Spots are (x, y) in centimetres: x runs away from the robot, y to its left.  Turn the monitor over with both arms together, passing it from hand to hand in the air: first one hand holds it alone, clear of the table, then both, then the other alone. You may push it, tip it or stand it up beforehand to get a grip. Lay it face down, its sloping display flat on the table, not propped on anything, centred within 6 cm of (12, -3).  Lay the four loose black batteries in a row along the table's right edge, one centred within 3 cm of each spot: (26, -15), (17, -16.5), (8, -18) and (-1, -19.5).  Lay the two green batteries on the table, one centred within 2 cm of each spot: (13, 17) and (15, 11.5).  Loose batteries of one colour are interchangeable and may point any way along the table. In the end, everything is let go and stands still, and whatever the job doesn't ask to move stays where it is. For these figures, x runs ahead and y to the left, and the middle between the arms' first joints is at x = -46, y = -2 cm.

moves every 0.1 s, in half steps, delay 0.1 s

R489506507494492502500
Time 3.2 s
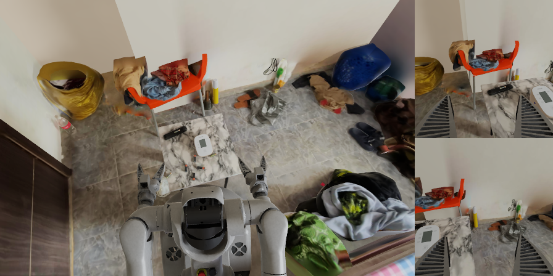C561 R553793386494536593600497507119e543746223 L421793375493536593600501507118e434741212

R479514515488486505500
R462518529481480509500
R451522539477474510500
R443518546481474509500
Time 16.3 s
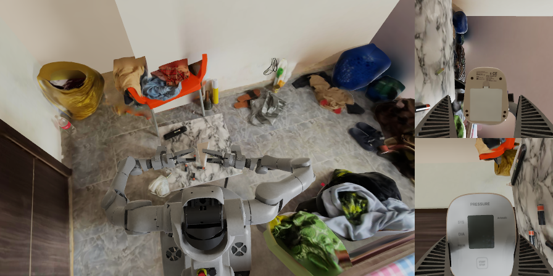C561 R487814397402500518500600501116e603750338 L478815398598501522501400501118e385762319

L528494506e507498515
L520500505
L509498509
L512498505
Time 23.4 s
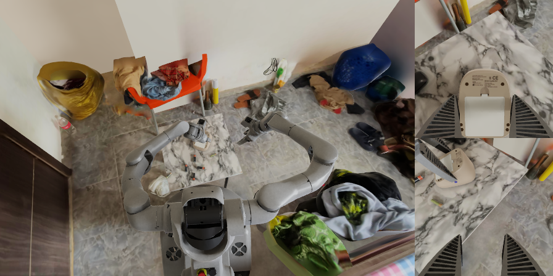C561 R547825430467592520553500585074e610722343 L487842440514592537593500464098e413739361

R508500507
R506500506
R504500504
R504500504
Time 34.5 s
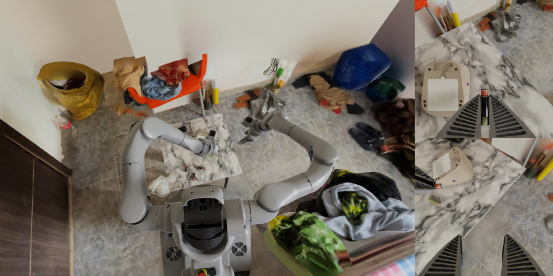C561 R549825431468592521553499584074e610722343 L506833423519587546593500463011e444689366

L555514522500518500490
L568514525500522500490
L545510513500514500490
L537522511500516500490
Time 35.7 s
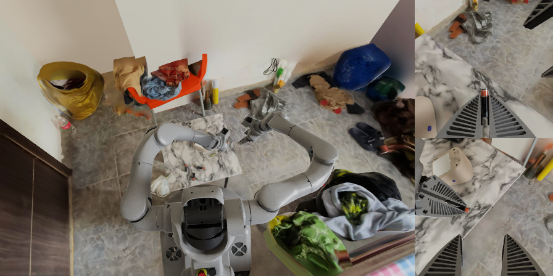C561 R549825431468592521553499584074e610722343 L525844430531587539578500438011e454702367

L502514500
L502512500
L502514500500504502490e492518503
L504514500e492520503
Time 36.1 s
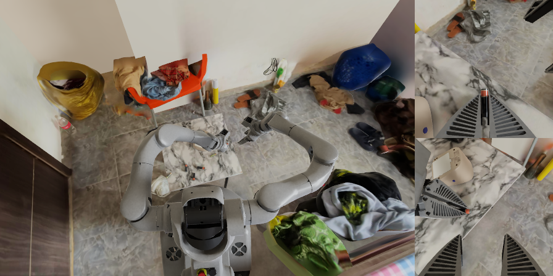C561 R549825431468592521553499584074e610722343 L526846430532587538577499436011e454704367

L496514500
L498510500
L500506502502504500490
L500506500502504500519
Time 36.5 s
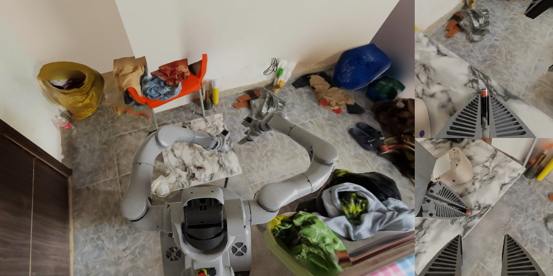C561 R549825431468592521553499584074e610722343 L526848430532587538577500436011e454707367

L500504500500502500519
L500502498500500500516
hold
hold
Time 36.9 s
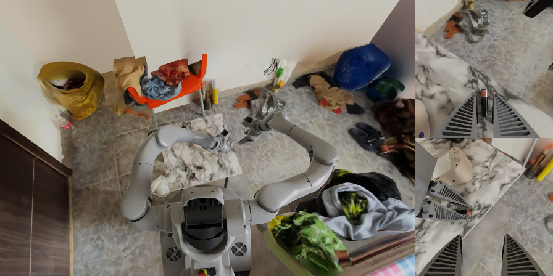C561 R549825431468592521553499584074e610722343 L526848430532587538576500435027e454707367

hold
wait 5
L498482500500502500500
L496466498500504500500
L481444491498512504500
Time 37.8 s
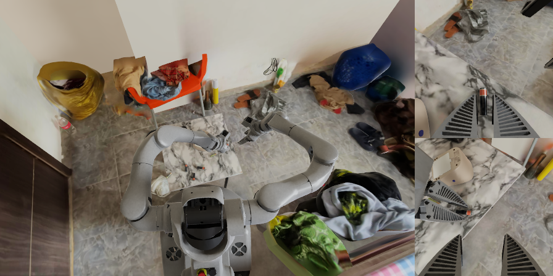C561 R549825431468592521553499584074e610722343 L526847429533587537575500434028e452705367

L465434479495518508500
L448456474495520508500
L440486470495520508500e452470502
L440504468495516508500e456484503
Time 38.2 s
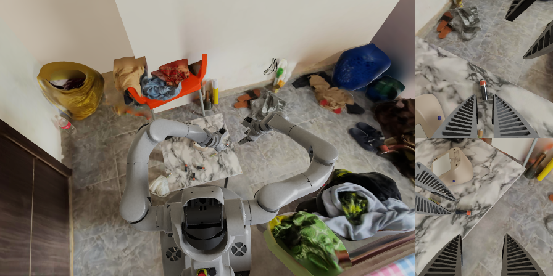C561 R549825431468592521553499584074e610722343 L519838424533589530566500425028e447695367

L456504475496510506500
L463504479496514506505
L469504482496516506505
L471504484496512506500
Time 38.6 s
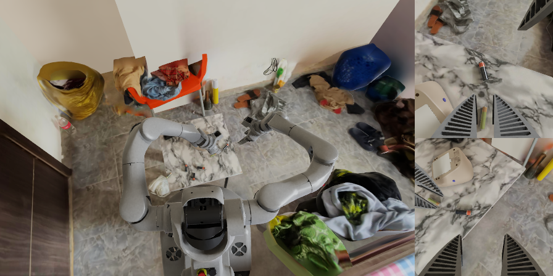C561 R549825431468592521553499584074e610722343 L511840418533591524558500418030e442692367

L477502488496510506500
L479502490498510506500
L484500497500506504500
L486500497498506502500e492500501
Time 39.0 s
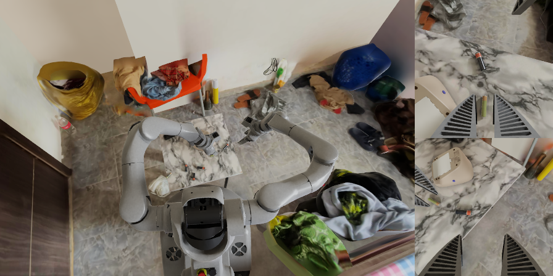C561 R549825431468592521553499584074e610722343 L507841416532593519552500414031e442691367

L486502493498506504500e492500501
L486504495498504504500
L488504495498506502500
L486504495498506502500
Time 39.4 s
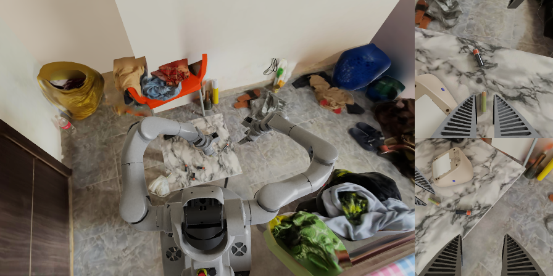C561 R549825431468592521553499584074e610722343 L505841414531594516548500412031e441691367

L488502499
L492500503
L494498504
L494498504
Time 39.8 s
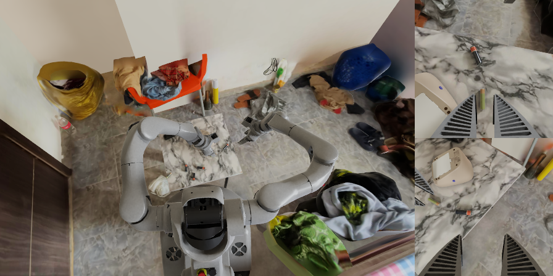C561 R549825431468592521553499584074e610722343 L504842413531594515546499411031e440691367

L496498504
L496500504
L496500502
L496500502
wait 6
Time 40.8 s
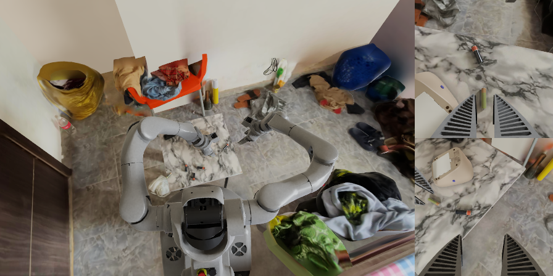C561 R549825431468592521553499584074e610722343 L504841413531594515546499411031e441691367

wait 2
L502512502
L504524502
L506530498
L506520496
L506516496
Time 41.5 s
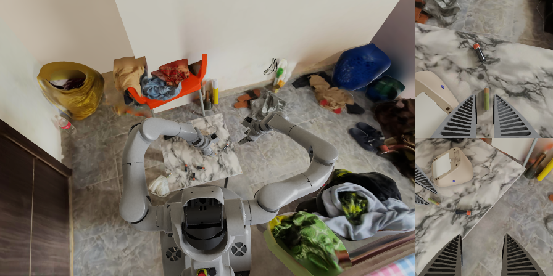C561 R549825431468592521553499584074e610722343 L503845415530594515546500411031e442694368

L506514496
L506514496
L506514498
L506512498
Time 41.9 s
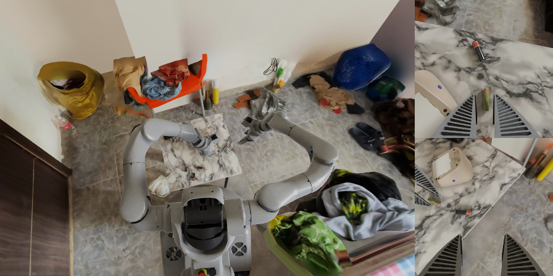C561 R549825431468592521553499584074e610722343 L504847415530594515546500411031e442696368

L506512496500498500493
L506512496500498500493
L506510496500498498491
L506506496
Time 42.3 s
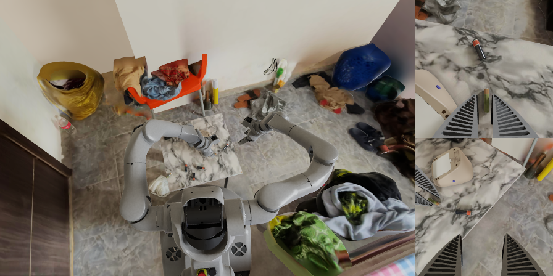C561 R549825431468592521553499584074e610722343 L504849415530594516547501412023e443697368

L504504494
L502504494
L502504494
L504504494
L504504494
L504504494
L504502494
L504502496
L502502496
L502502496
L502502496
L502502496
L502502496
L502502496
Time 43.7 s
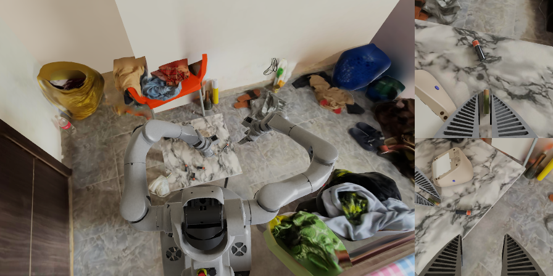C561 R549825431468592521553499584074e610722343 L504850415530594516547500412020e443698368

hold
hold
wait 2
L500498500498500500479
L500498500500500500479
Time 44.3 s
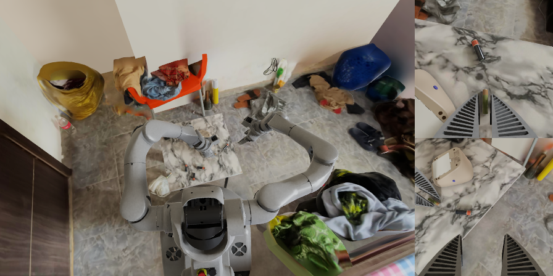C561 R549825431468592521553499584074e610722343 L505850414530594516547500412014e443698368

L498500502500500502493
L500500500500500502493
L500498502500500500493
L498484500
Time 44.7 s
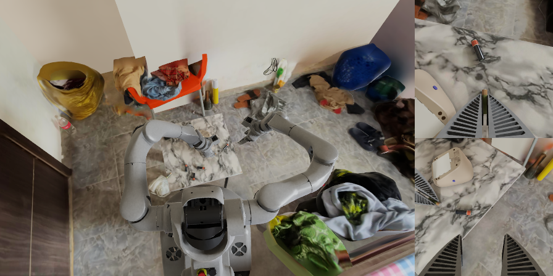C561 R549825431468592521553499584074e610722343 L505850414530594516547500412007e443698368

L500470500
L500448506
L498438506
L500458506
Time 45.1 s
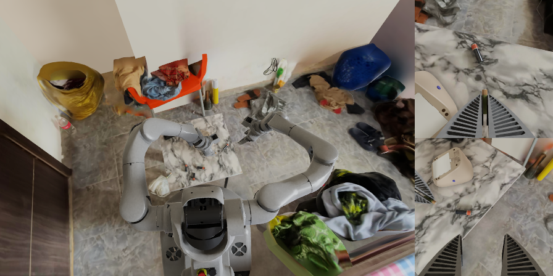C561 R549825431468592521553499584074e610722343 L505844414530594516547499412007e442694368

L500482506
L498494502
L500496502
L500496502
L500496502
L500496502
L500496502
L500496502
L500496502
hold
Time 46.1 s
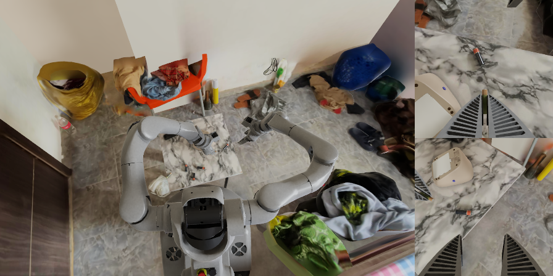C561 R549825431468592521553499584074e610722343 L504840414530594516547500412007e441690367

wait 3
L494486504
L487474507500498500493
L466472520
L446478528500496500493
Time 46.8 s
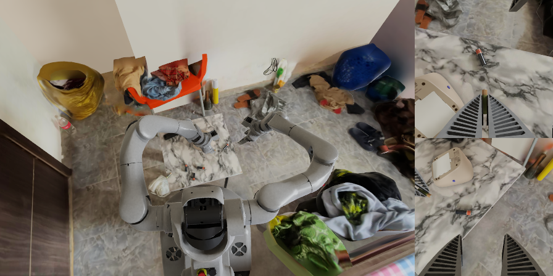C561 R549825431468592521553499584074e610722343 L503837415530594516548499412007e439688366

L454488525
L454494525
L442498530502498502493
L437494540e458506501
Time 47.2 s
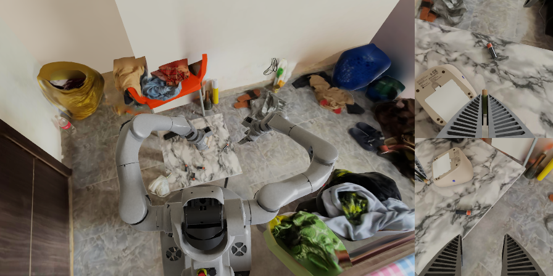C561 R549825431468592521553499584074e610722343 L493835419530594516550499413007e434686366

L437494542e456508501
L429504535500496500493
L431504533
L435502535500496500493
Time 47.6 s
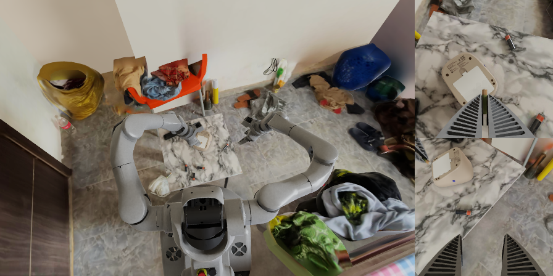C561 R549825431468592521553499584074e610722343 L480834426529594517551500414007e427687366

L433504537
L435504537
L437510536502496500493
L435518535e470530502
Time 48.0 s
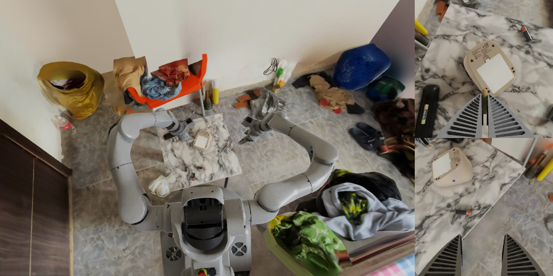C561 R549825431468592521553499584074e610722343 L467834433529594517553499415007e423689366

L436522531e472534502
L442534524498496500493
L455540519
L463538513500498502493
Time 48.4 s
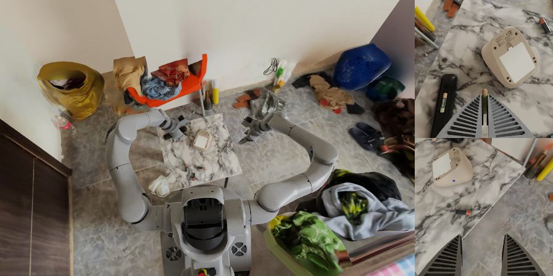C561 R549825431468592521553499584074e610722343 L456838440529594518555499416007e419694366

L479524507
L488524503
L492528503
L490530501
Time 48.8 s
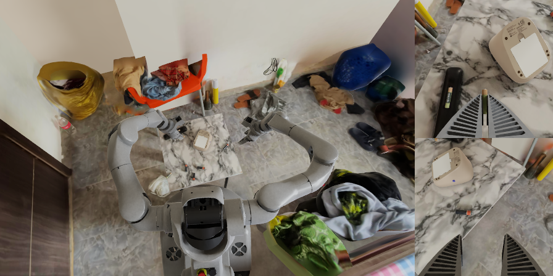C561 R549825431468592521553499584074e610722343 L452842441529594519556499417007e419699367

L492524501500500500493
L494518500
L496516500
L496514500
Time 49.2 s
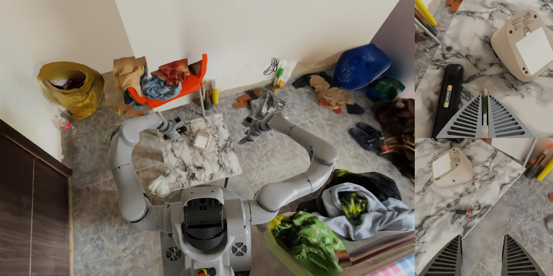C561 R549825431468592521553499584074e610722343 L451846442529594518556499417007e420702368

L498516500
L498516500
L498514500
L498512500
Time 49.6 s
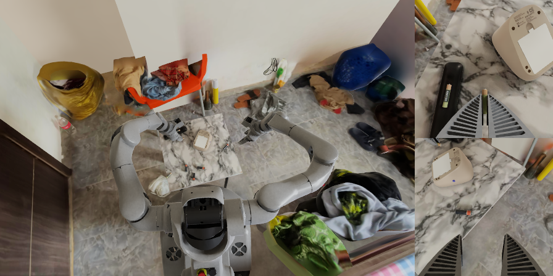C561 R549825431468592521553499584074e610722343 L451848442529594519557499418007e420704368

L498508500502500502519
L498506500502500502519
L500504498500502500515
hold
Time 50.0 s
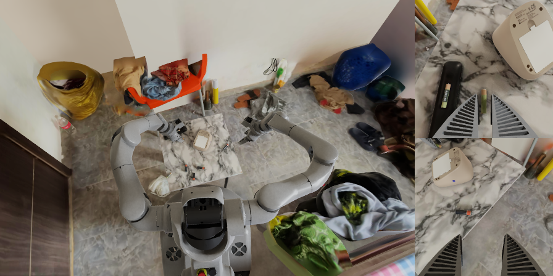C561 R549825431468592521553499584074e610722343 L451849442528594519556500417023e420705368

hold
hold
hold
hold
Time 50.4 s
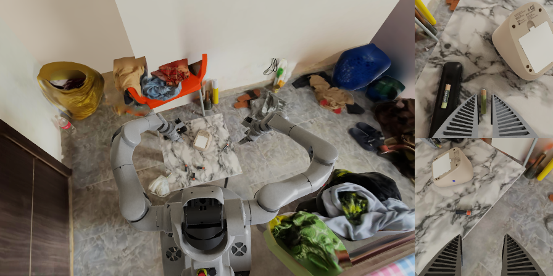C561 R549825431468592521553499584074e610722343 L451849442529594519556499417023e420705368

hold
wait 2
L498482496
L498464494500498502500
L490448475500494504500
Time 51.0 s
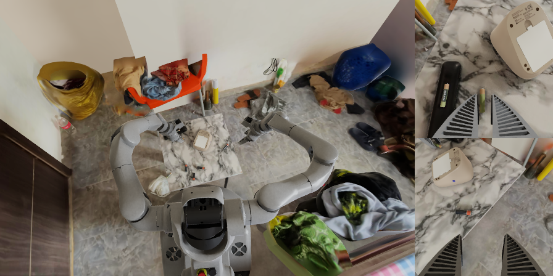C561 R549825431468592521553499584074e610722343 L451848441528594518556500417023e419703367

L487440453498492502500
L484452439496492502500
L483468437498490502500
L483480433496490504500e444466468
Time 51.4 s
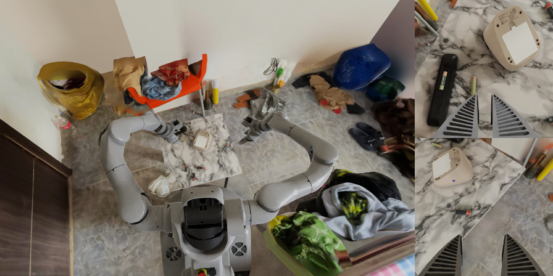C561 R549825431468592521553499584074e610722343 L448839431525595518559500420023e412691364

L489484453498494502500e458480477
L486494451498494502509
L482496439498492502509
L485494429496492502505
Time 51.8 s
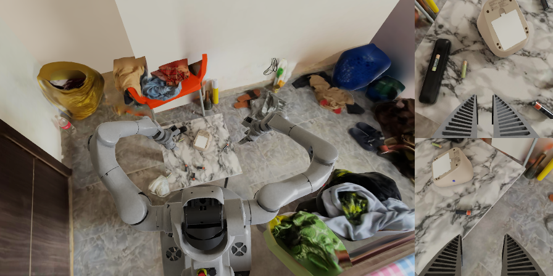C561 R549825431468592521553499584074e610722343 L445838419522596518563500423029e404687359

L489494453496494502500
L491496453498494502500
L485500437498492504500e456498471
L485500427496490502500e450502466
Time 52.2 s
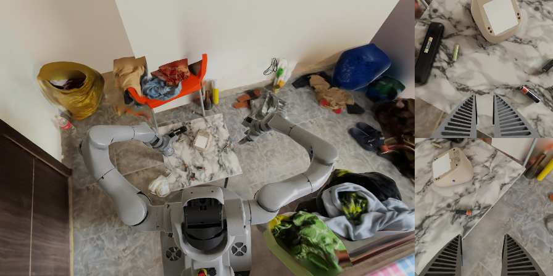C561 R549825431468592521553499584074e610722343 L442838408519597517567500425031e398684355

L492500449496494500500
L490500449496494502500
L484502439498492504500
L487504433496492502500
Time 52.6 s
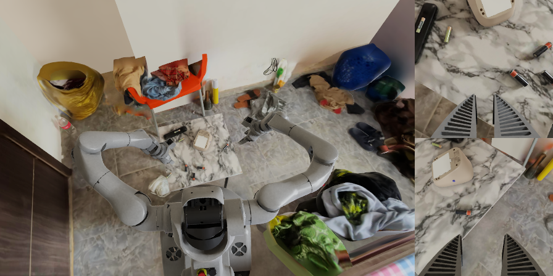C561 R549825431468592521553499584074e610722343 L438839396516597516570500429031e391685350

L494500451498494502500
L495500462498494502500e474508478
L495502464496494502500e475512480
L495504464496494502500
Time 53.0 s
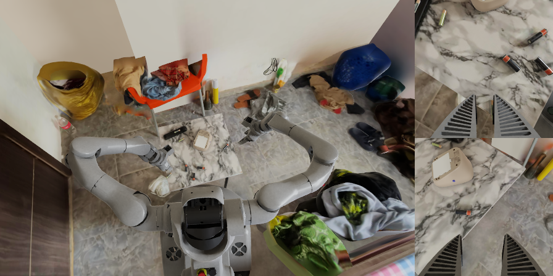C561 R549825431468592521553499584074e610722343 L436840387514598515573500432031e387685346

L496504468496494502500
L498502474
L499500482
L499500486498498500500
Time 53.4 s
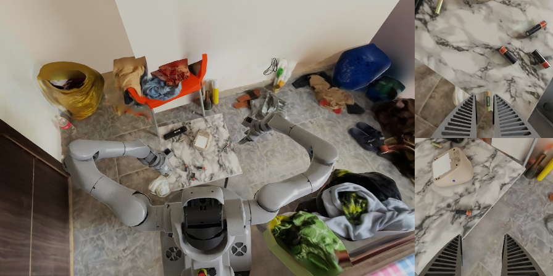C561 R549825431468592521553499584074e610722343 L435841382512598514575500434031e384687344

L497500486498496502500
L497500486
L499500484e489508489
L499500486498498500500e487510489
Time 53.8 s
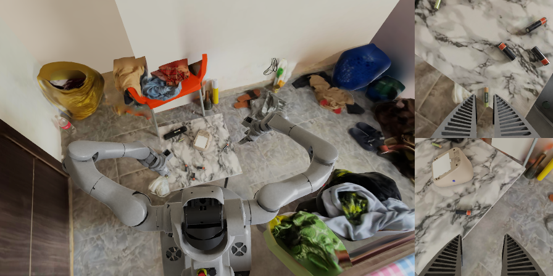C561 R549825431468592521553499584074e610722343 L434841380511598513576500435031e384687343

L499502488
L500500494
hold
hold
